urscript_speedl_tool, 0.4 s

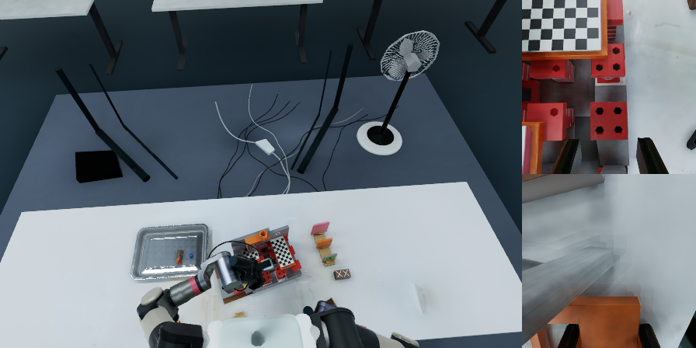R 191 1410 197, 0 100 0, 24 0 -97, 41. L -24 1295 391, 47 86 17, 33 1 -94, 45. Camera 1426, -1 82 57, 100 2 0

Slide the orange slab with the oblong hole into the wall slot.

speedl(in_tool([0.001, -0.001, -0.040, 0.00, 0.00, 0.00]), a=5) # right
rq_move(253) # right
speedl(in_tool([0.000, 0.000, 0.000, 0.00, 0.00, 0.00]), a=5) # left
rq_move(10) # left
